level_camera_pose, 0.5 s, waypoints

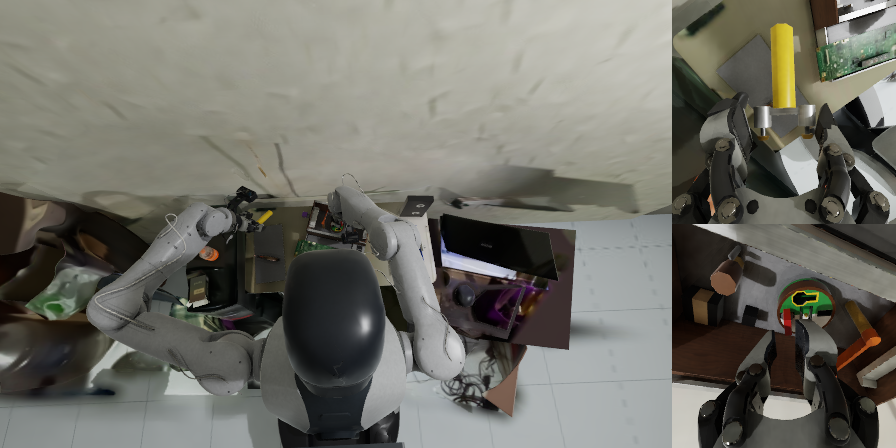R 7 1261 419, 0 100 0, -99 0 -17, 17. L -310 1081 350, 36 91 22, 85 -23 -47, 58. Camera 1280, -1 95 31, 100 2 0
R502815355500600500401500483017 L422770338536591522585477453058

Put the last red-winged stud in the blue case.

R501820355500600500402500480018 L422770338536591522585477453018
